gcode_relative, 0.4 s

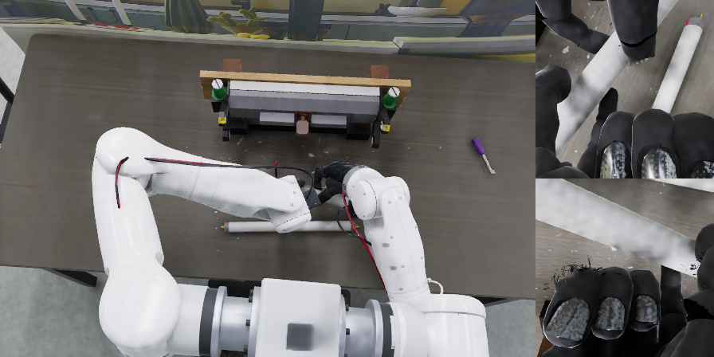R 339 -62 115, -35 63 -69, -85 9 51, 20, tips 8 -139 202, 7 -165 193, 2 -128 109, 15 -127 98, 24 -125 89. L 341 -23 122, 85 -36 -37, -39 3 -92, 35, tips -18 137 193, -9 175 188, -18 123 105, -6 123 92, 0 126 80. Camera -41 48 1253, 34 1 -94, 7 -100 1

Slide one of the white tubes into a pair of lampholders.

T1 G91 G1 X0.2 Y0.3 Z0.2 A-0.1 B0.0 C0.0 S0.0
T2 G91 G1 X0.0 Y1.0 Z-0.5 A0.2 B0.0 C0.2 S0.0
T2 M100 (thumb) 6.6 6.0 -3.1
T2 M100 (index) 3.8 -6.5 -3.2
